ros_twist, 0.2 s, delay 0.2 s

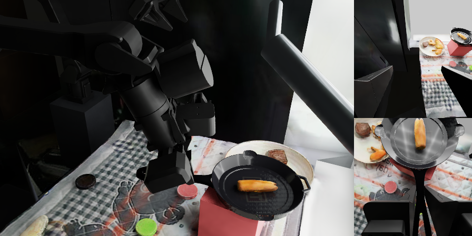R 527 -97 134, 39 17 -91, 37 -93 -1, 12. L 345 252 289, 76 -1 -65, 0 -100 1, 86. Camera 684 -488 495, -36 78 -51, 91 41 0

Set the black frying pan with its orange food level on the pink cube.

right_twist: {linear: {x: -0.001, y: 0.000, z: -0.001}, angular: {x: -0.03, y: 0.02, z: 0.00}}
right_gripper: {position: 0.029}
left_twist: {linear: {x: 0.000, y: 0.000, z: 0.000}, angular: {x: 0.00, y: 0.00, z: 0.00}}
left_gripper: {position: 0.086}
